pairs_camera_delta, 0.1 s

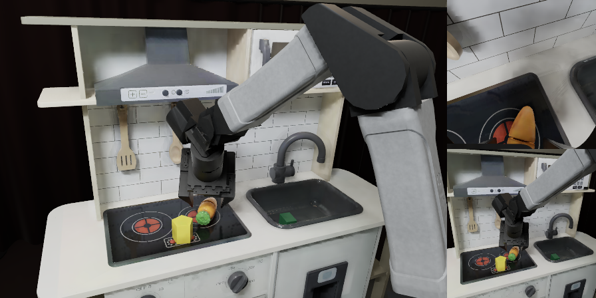R -35 116 715, -4 43 90, 100 4 2, 59. Camera 412, 3 -93 -37

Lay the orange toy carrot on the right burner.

position x=-1 y=+12 z=+8 rotation rx=-2.5 ry=+4.2 rz=+1.1 grip=-1
